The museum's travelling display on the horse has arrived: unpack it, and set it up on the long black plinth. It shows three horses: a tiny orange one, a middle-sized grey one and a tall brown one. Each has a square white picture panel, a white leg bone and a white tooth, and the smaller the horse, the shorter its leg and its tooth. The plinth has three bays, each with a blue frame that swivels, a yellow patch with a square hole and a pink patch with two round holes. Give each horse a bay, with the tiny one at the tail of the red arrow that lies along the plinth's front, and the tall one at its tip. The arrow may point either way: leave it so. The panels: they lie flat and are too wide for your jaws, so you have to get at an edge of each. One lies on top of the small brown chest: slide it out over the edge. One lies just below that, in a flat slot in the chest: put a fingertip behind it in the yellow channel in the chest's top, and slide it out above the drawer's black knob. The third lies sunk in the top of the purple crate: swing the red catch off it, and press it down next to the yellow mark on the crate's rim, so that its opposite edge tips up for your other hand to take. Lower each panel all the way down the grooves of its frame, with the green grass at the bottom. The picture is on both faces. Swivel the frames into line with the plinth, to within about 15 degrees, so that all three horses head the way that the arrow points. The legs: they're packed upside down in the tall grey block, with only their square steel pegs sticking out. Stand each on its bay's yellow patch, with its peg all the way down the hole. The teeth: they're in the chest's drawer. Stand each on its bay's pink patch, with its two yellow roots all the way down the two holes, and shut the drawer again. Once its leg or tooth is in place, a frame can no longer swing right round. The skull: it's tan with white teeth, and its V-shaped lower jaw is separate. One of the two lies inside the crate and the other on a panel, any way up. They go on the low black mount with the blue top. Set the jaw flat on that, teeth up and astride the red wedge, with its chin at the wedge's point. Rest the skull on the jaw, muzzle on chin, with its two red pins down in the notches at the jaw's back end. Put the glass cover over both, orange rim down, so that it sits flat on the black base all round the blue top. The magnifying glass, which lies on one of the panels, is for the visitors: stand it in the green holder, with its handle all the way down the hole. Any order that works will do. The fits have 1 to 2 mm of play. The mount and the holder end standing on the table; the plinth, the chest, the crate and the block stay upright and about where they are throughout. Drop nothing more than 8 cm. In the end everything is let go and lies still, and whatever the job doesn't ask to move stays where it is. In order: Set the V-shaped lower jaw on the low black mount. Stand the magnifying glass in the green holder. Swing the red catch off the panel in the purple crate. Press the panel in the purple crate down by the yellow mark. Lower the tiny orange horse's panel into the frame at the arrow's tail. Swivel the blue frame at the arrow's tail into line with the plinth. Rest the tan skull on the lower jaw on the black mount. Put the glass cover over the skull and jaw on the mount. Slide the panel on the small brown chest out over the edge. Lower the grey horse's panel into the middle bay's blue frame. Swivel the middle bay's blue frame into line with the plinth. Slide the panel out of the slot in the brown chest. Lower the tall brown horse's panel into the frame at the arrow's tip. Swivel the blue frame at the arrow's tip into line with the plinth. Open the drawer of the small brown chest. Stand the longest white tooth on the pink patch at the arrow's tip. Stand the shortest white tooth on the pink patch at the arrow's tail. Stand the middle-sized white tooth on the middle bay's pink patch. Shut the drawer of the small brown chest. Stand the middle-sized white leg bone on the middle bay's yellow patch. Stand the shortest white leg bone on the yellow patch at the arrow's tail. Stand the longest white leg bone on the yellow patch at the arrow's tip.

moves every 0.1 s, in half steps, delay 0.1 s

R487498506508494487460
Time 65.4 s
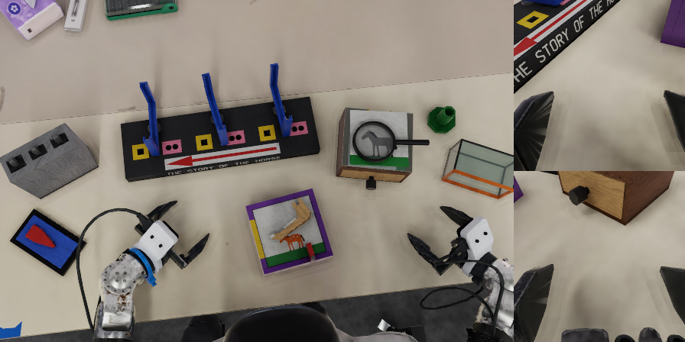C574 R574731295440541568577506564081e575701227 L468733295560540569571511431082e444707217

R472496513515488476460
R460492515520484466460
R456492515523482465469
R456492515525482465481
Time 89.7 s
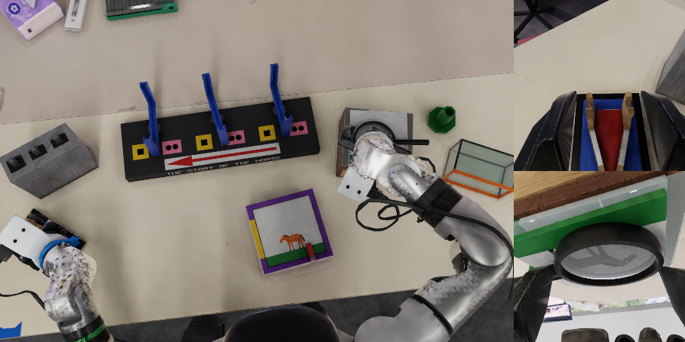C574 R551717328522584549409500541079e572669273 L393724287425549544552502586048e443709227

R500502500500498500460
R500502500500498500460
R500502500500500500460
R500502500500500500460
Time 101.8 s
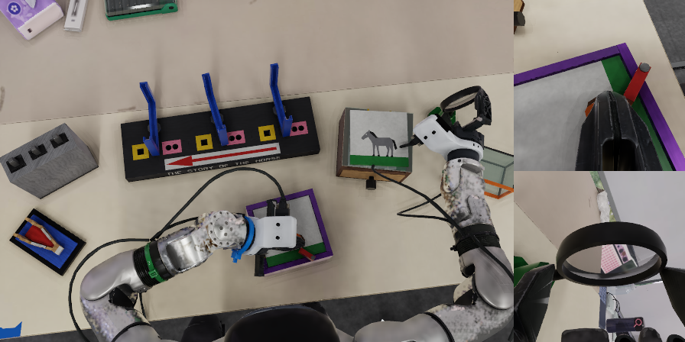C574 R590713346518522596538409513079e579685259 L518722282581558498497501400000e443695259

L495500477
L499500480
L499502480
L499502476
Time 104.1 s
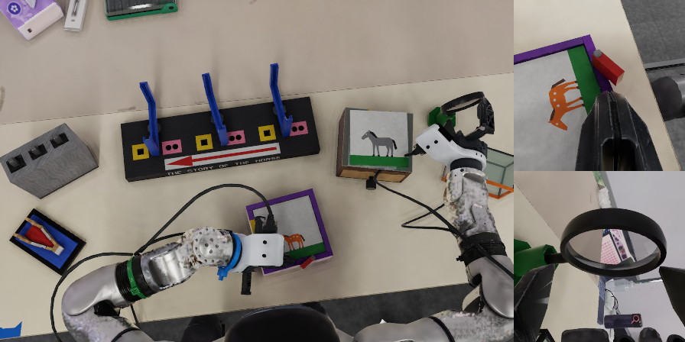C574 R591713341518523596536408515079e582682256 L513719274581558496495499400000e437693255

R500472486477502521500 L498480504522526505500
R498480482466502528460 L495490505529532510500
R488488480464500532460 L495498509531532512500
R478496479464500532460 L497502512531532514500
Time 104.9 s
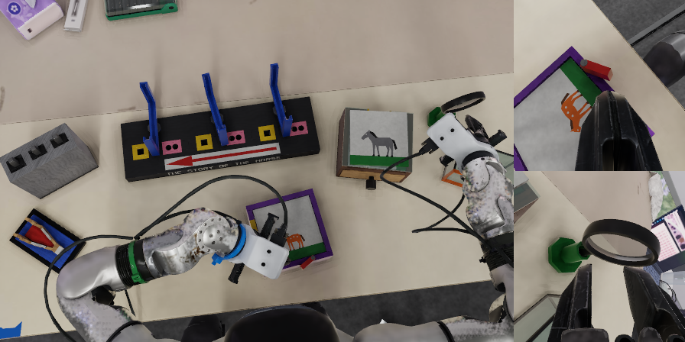C574 R585709335505558581560433544023e584670253 L512716274571568482457521412000e438685261

R457510476466500532500 L498504516529536512500
R457512474466500532500 L498504516529536512500
R451514472466500534500 L498504516529536512500
R451516470466500534500 L496504516527536511500
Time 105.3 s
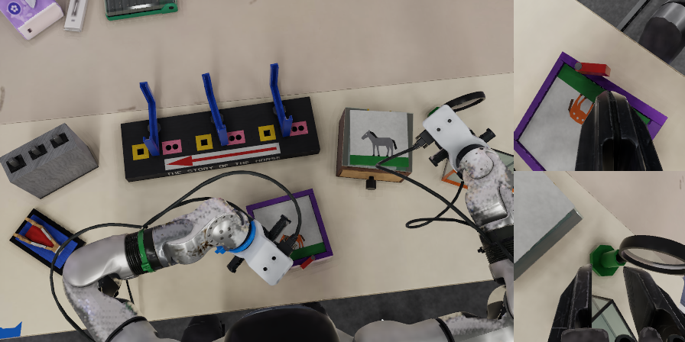C574 R576710331491572569570455556023e583669255 L512716274562575478437530428000e441683265

R451514470466500534500 L496502518527536513500
R452514468466500534500 L496502518527536513500
R454510468464502534500 L496502518527536511500
R452510466464502534500 L496502518527536511500
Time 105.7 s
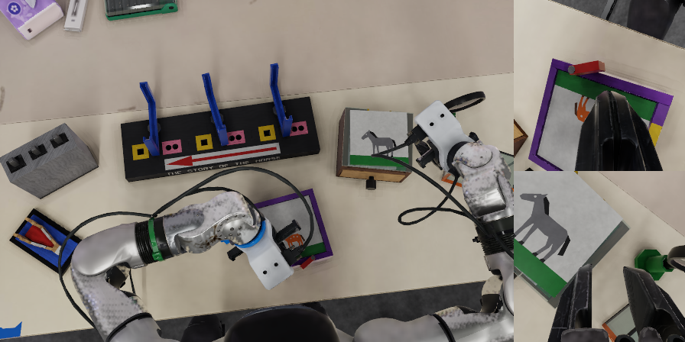C574 R567711327475581554575481563023e582669258 L512717275551583475420534450000e444681269

R452508466464502534500 L494502519527536511500
R450508462462502534500 L496500520527536511500
R448506463464500532500 L496500520525536511500
R448504463462500532500 L496500520525538511500
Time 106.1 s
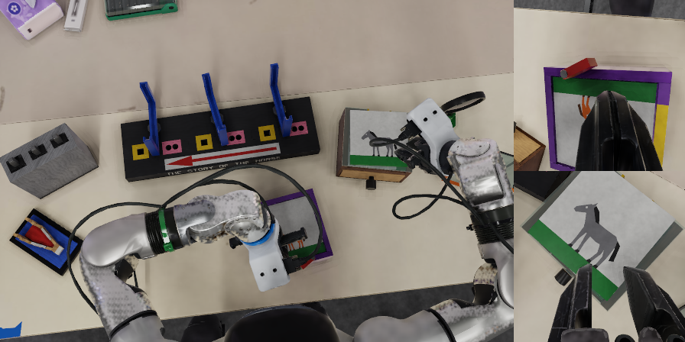C574 R558711322460584537577509564023e580670262 L511717276539589476409533475000e448678272

R448504465462500532500 L493500521523538511500
R450502466462500532500 L493500521523538513500
R450502464462500532500 L494500519523538513500
R448502465462500530500 L494498519523538513500e526464515
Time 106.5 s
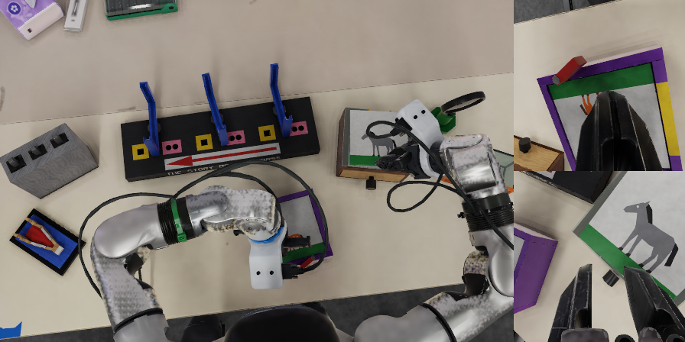C574 R550711316444581519572535559023e578671266 L510718277527594478404528502000e452676275

R446504467460500529500 L494498519521538513500e526462515
R448508467458500529500 L492500519519538512500
R448506467460500529500 L494502517517538512500
R447508469460500527500 L491500521519540512500
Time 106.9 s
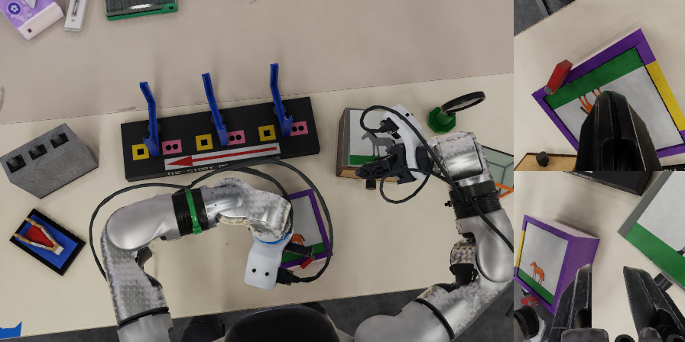C574 R541712311431573501564559549023e574673271 L509718278515597483406520529000e457671277

R445504471460500527500 L491498521521540513500
R447502473458500527500 L491496523518538514500e531462508
R447502471458500527500 L493494521518538514500e535460506
R466502480472500517500 L494496517511524509500
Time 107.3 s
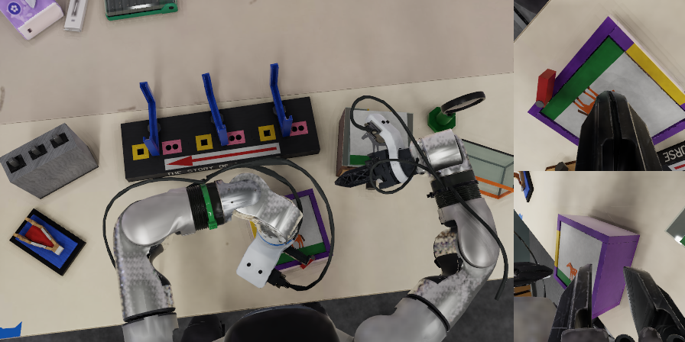C574 R531713306421560485553578533023e570676275 L508718280504600491416508554000e462668279

R470498484476500513500 L492498515507520509500
R467496486476500515500 L494496517509520509500
R464498485474498515500 L496494518511522509500
R477498489483500510500e486490512 L496494516509514507500
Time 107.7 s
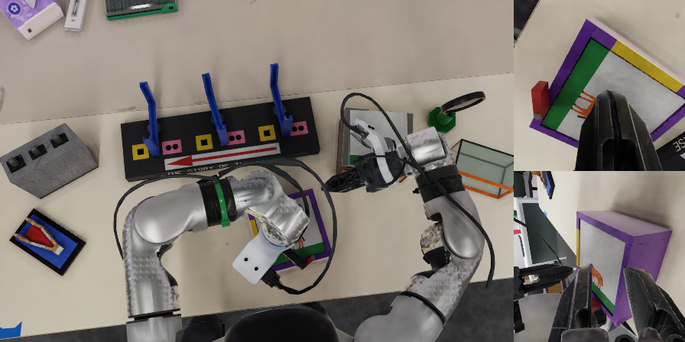C574 R526714303416549477546587520023e566677277 L506718281497600494425501567000e466664279

R489498495491500505500e495484507 L494494517509518509500e520478500
R496496498 L492494519510528513500e528476499
R496500498 L487498521512534520500
L483502520509536521500
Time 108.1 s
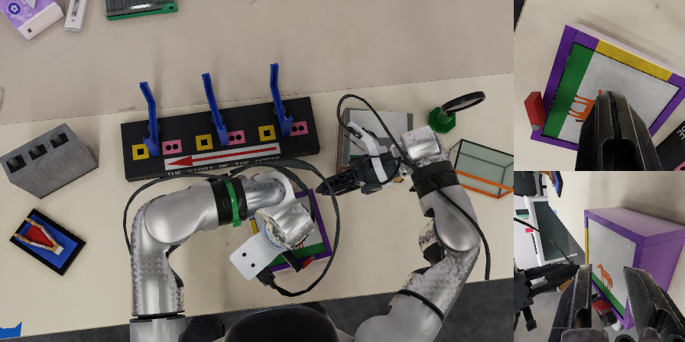C574 R524714302415546474543589515023e565676279 L505718282489599500437493577000e470662279

R496496500 L488500519508522513500
R498496500 L488500519506520513500
L487500521508520515500
L487500521508520517500
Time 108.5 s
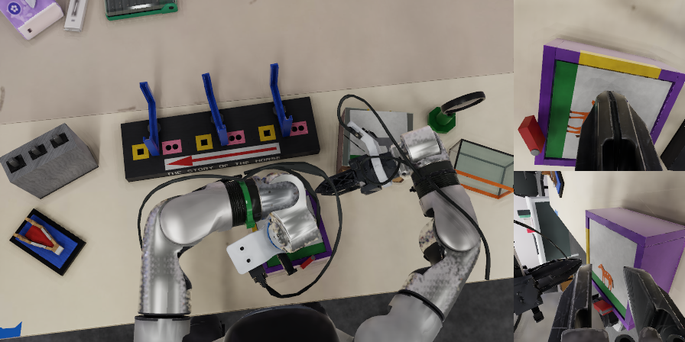C574 R524713302415545474543589515023e565676279 L503719283480598504453487587000e474662279

Re500488502 L492498519507512511500
Re500488502 L496496516505502505500
L498494514
R500506498 L499494512
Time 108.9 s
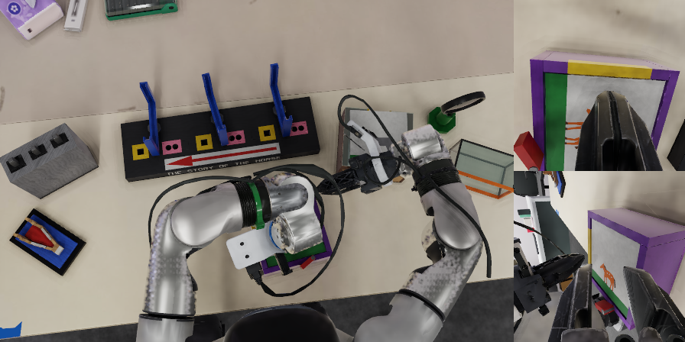C574 R524713302415545474542589515023e565675279 L502720284475596507461483590000e477662279

L501494512
L501494512506498499500
L501496510
L501498506
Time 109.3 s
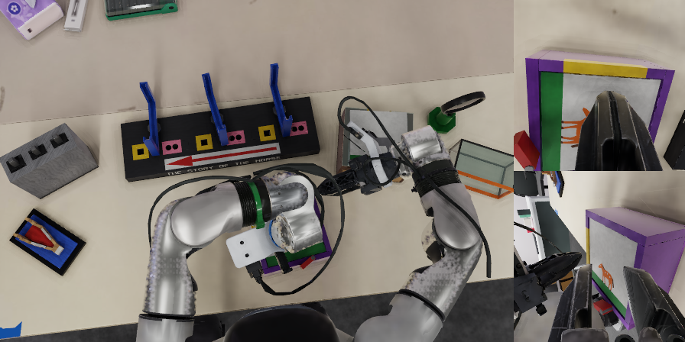C574 R524714302415545474543589515023e565675279 L501719285475596509460482590000e477662279

hold
hold
hold
L500510500
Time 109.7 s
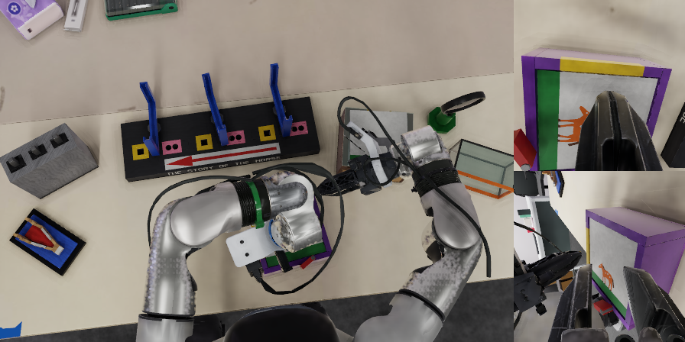C574 R524714302415545474543589515023e565675279 L502719285475596509460481590000e477662279

L500520500
L500522500
L500520500
L500518500
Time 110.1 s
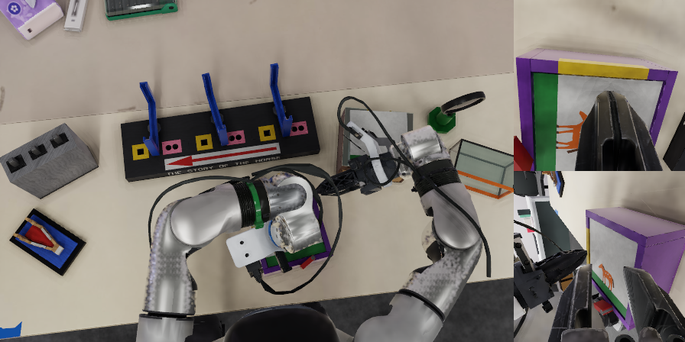C574 R524713302415545474543589515023e565675279 L502722285475596510460481590000e477664279

L500516498
L500516498e506502499
L500518498e506502499
L500520498
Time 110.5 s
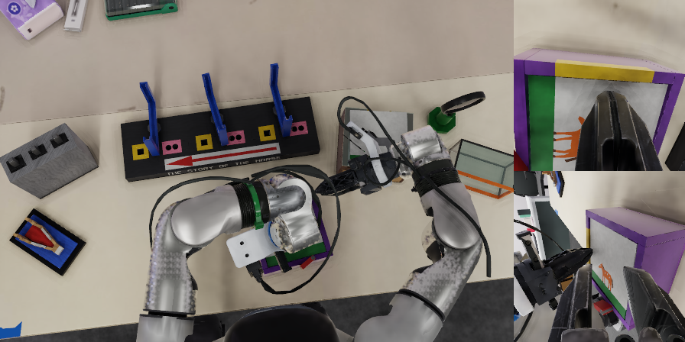C574 R524713302415545474543589515023e565675279 L502724286475596510459481589000e477666279

L500514496
L500510496
L499506496
L499506496
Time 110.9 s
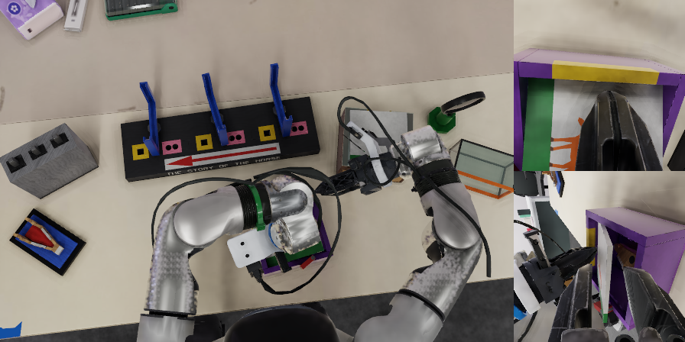C574 R524713302415545474543589515023e565675279 L502726286475596510460480589000e477666279

L499504496
L499504496
L499504496
hold
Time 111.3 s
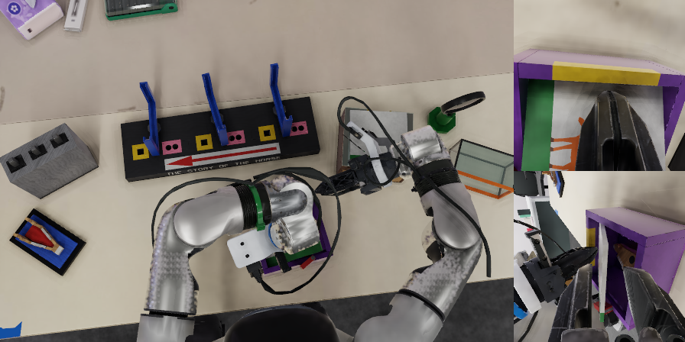C574 R524713302415545474543589515023e565675279 L502726286475596510460480589000e477667279

hold
R484506496
R473512493500500498500
R465512488
R467508488
R473506491
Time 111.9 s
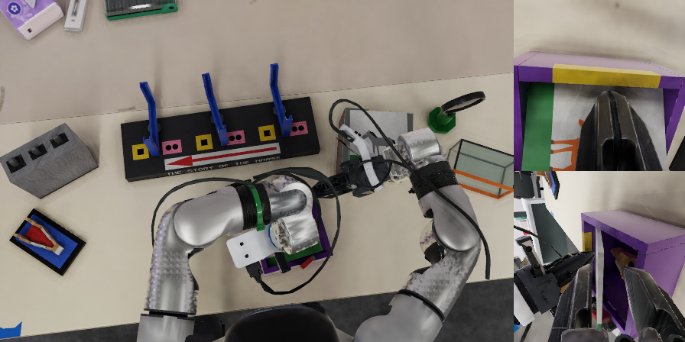C574 R520716302415547475545588515023e565676279 L501726286475596510460480590000e477667279

R477506493
R479506491
R479504491e498498502
R479504491e498498502
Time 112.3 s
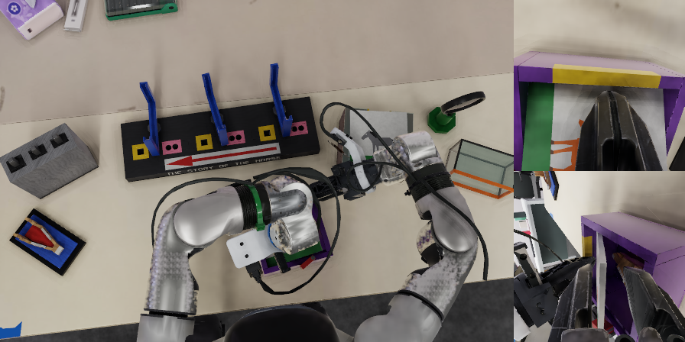C574 R517717301415547475545588515023e565678279 L501726286475596510460480590000e477667279

R481506492
R487508492
R489504493
R493500495
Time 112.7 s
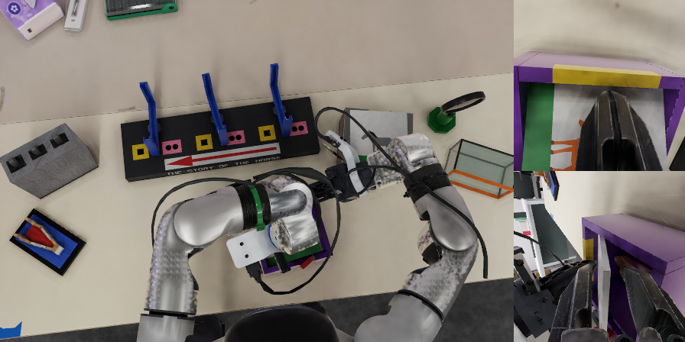C574 R515718300415547475545588515023e565678279 L501726286475596510460480590000e477667279

R494500497498498500476
R494500497498498500476
R496500498498498500489
R497502496500498500495
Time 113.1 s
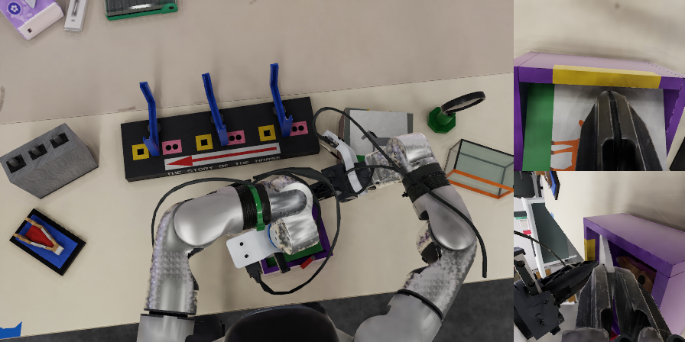C574 R514718300415547475544588515005e564678279 L501726285475596510460480590000e477667279

R498502498500498500495
R498500498500500500495
hold
hold
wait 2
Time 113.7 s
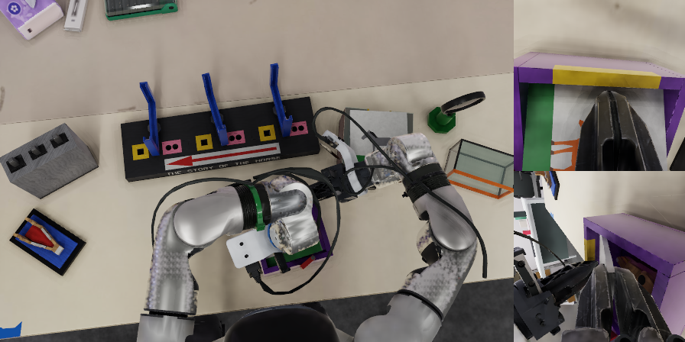C574 R514718300415547475544588515005e564678279 L501726285475596510460480590000e478666279

L506470499
L510440497
L508442497
R512482503 L495462505497486494500
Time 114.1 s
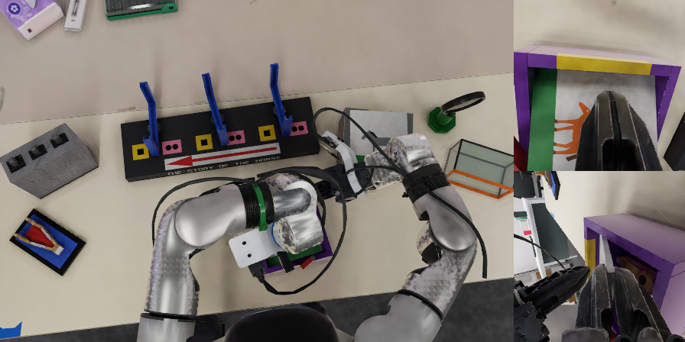C574 R514718300415547475544588515005e564678279 L503721286475596511460480589000e478662279

R521462507 L484476514498472486500
R531444510 L481476526499462480500
R535442510 L483478526499462476500
R523446525516502500495 L483480526501464474500
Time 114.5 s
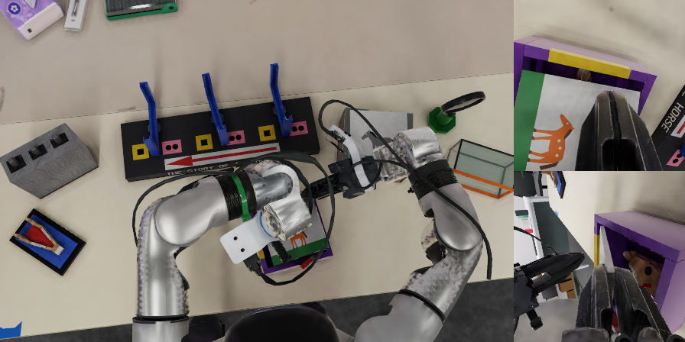C574 R517712301415546474544589515005e565674279 L500717288482598505444485581000e472659279

R509450537532502502495 L481476526503464474500
R498454548544504505495 L483474526505464474500
R492454551548506506495 L482472528505464474500
R486452551550508506495 L483472526505464472500
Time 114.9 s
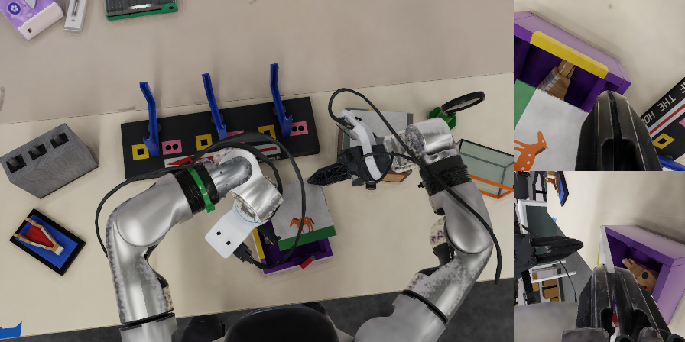C574 R519705306415550483544585529005e567670278 L495715292495600503425495566000e461659278

R484452548550508506495 L483470526505466472500
R482450548550510506495 L481468526507466473500
R482452550548512506495 L483468524507466473500
R481456552548516504495 L481468526509464473500
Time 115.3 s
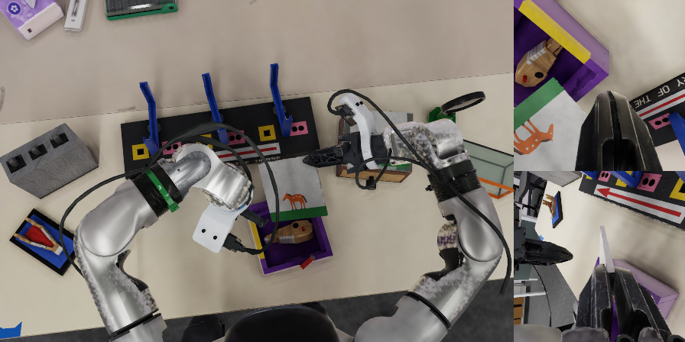C574 R516700313415552501545574549005e569669276 L491712296510599505412507547000e451660274

R481460552548518502495 L483468526507464473500
R483464552546520500495 L483466524507466473500
R481462552547520498495 L483464524507466473500
R481462552547522498495e502528496 L481464524509464473500
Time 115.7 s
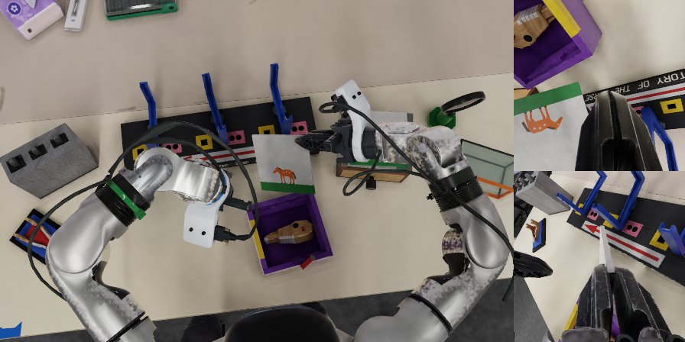C574 R513697321417551522552559562005e571671274 L486709300523597512405519526000e442660269

R484460550547524498495e498534498 L481464526510464471500
R484452550547526498495 L479464526510464471500
R488444551549530496495 L479462526510464471500
R486450545545530498495 L479462526510464471500
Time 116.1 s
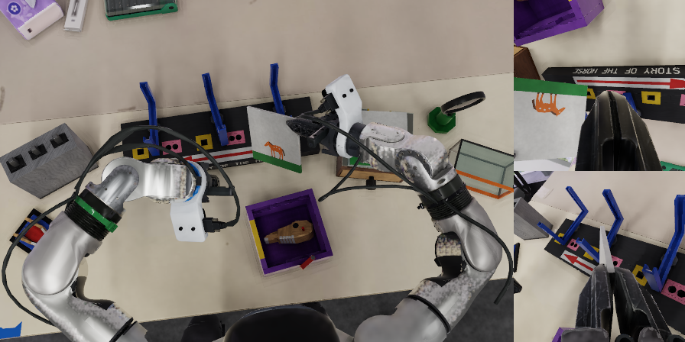C574 R509694328423546544562542566005e571676274 L481705304534592522406534504000e435661263

R489454541542532499495 L479462526512464471500
R492452535542534499495 L477462525512466471500
R492452531542534499495e483534504 L477460525511464473500
R497450528542534501495e481536506 L477460523512466471500
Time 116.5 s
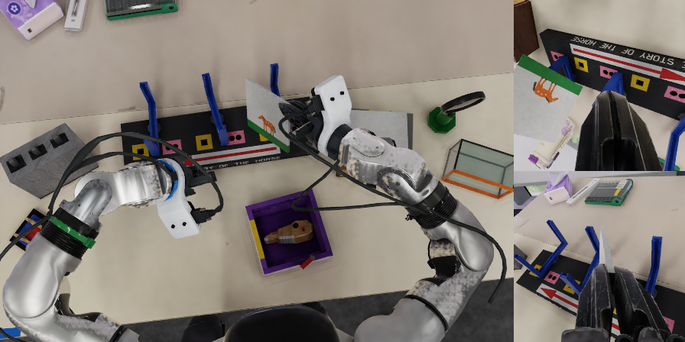C574 R506690334434537565575527561005e570680274 L476701308541584534414548485000e431661256

R501448526540534501495 L475460523512466471500
R509454521530526500495 L484468516508478481500
R510462515531526498495 L497476510505490491500
R512470516533530496495 L503482504504498497500
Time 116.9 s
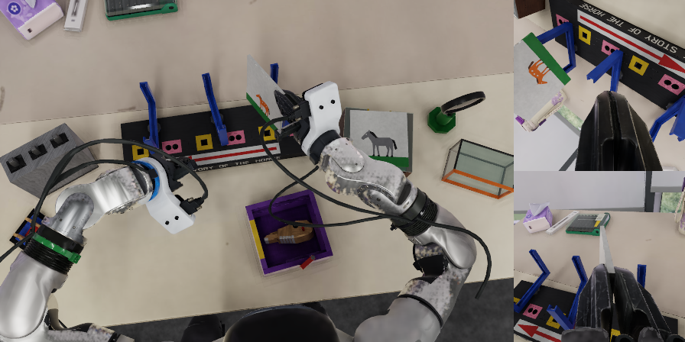C574 R505685337446524581584517551005e566685275 L472698311545577545424559473000e428661251

R511472511537534495495 L502484502
R519474512537536493495 L500486502
R521482507533534492495 L500486502
R522488503529530492495 L500490502
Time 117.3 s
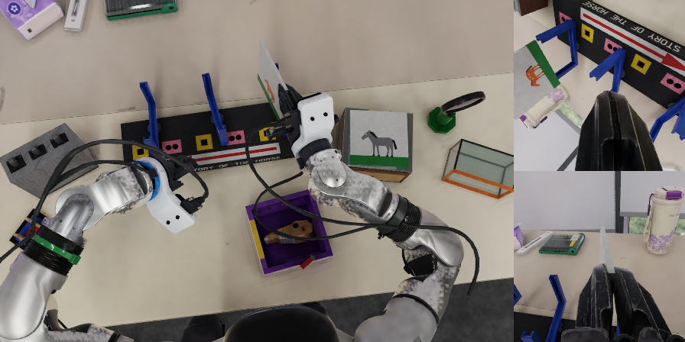C574 R507684339464511592593506536005e563689275 L472697311545577546425560473000e428660251

R520490500525526493495 L500492502
R512492501519516494495 L500494502
R505496505512506498495
R503500506508502499495
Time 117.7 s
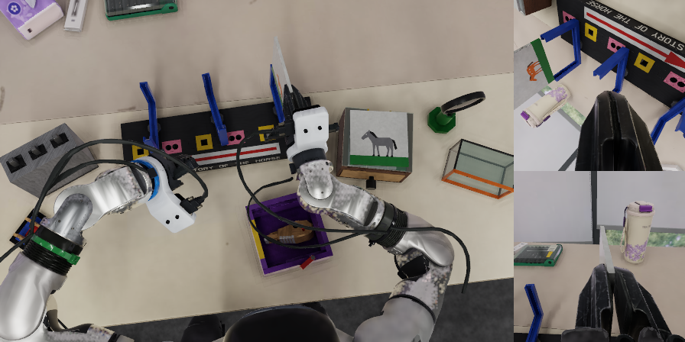C574 R509685339476503597597500524005e561692275 L473696311546576547425561474000e428660251

R503498506506502499495
R502492502506502499495
R502488502506500499495
R502486502506500499495
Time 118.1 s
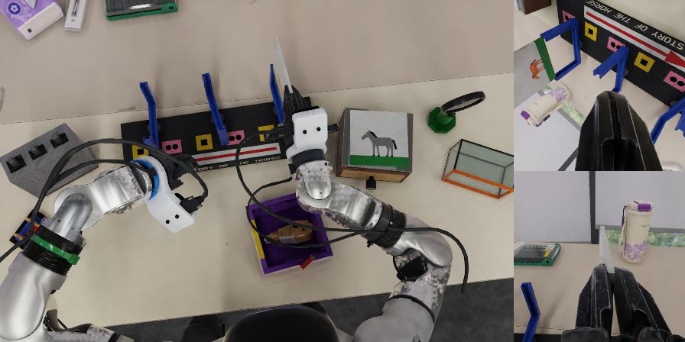C574 R509686339477503597597499523005e561693274 L472696311545576547425561474000e428660251

R502486502506500499495
R504486502506500499495
R502488502506500501495
R502490502
R500492500
hold
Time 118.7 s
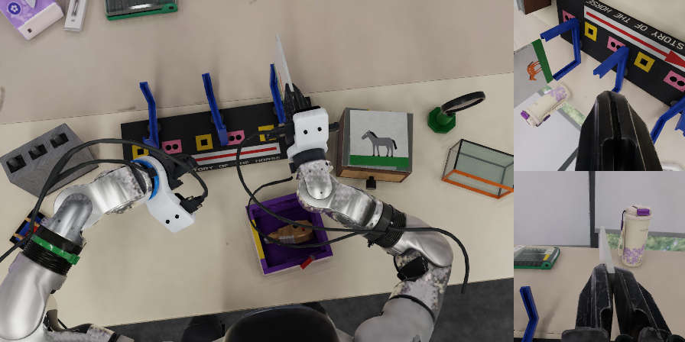C574 R509685340477501597597498523005e561693274 L472696311545576547425561474000e428660251

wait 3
R500504498
R500508496
R500510496
R499512496
R498514498
